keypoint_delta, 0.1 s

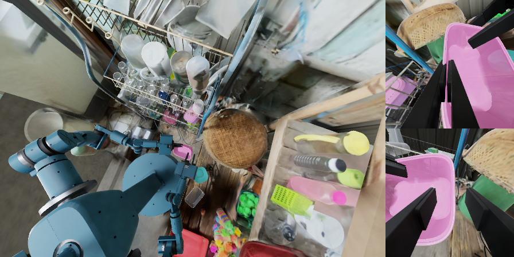R -15 969 -46, 29 34 89, 95 -21 -23, 41. L -90 968 24, 96 28 -4, -15 38 -91, 2. Camera 1256, 0 99 15, 100 0 0

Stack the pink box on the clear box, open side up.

R501501502495500501504498500 L500498503500499503499502495
